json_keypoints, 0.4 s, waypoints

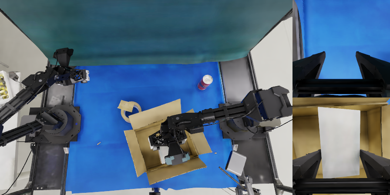R -126 -63 170, -33 5 -94, -19 97 12, 63. L 198 336 156, 27 -17 -95, 6 -98 19, 53. Camera -143 20 1006, 27 0 -96, -2 -100 0
{"right": {"points": [-86.0, -68.5, 283.2, -118.0, -103.3, 165.3, -134.0, -22.1, 175.1]}, "left": {"points": [164.9, 356.4, 270.0, 200.1, 300.7, 163.4, 195.6, 371.7, 149.5]}}

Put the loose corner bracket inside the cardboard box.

{"right": {"points": [-62.3, -35.5, 208.5, -102.8, -46.8, 94.2, -114.3, -6.7, 102.2]}, "left": {"points": [185.7, 426.6, 244.1, 223.1, 386.3, 131.6, 214.4, 457.1, 126.1]}}
